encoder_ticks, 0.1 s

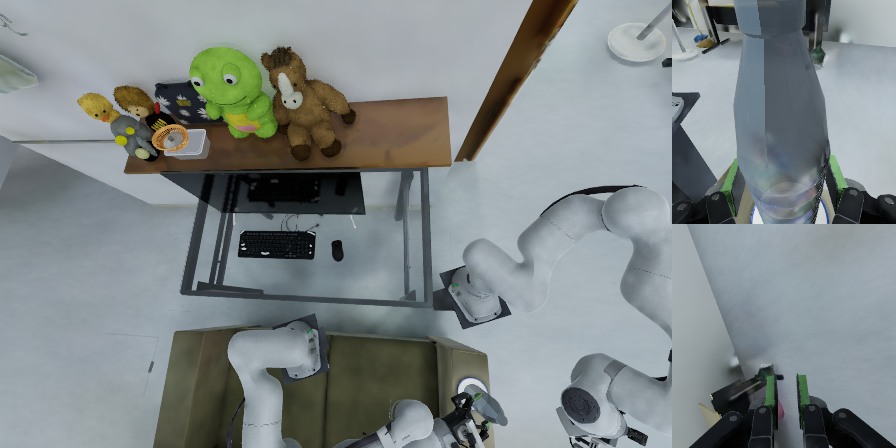R joints 114 -61 67 -155 105 104 -9, -478 -521 305, -50 -50 -71, 50 49 -71, 20. L joints -16 -86 -112 -118 -11 187 -81, -396 -229 164, 8 -94 -34, -100 -8 -2, 72. Camera 7 4 1332, 32 5 -94, -29 -95 -15
3349,1359,2816,282,3238,3234,1940,20,1863,1073,779,708,1918,4172,1131,72

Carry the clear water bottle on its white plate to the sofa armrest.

3349,1359,2816,282,3237,3234,1940,20,1864,1079,779,707,1920,4172,1133,33
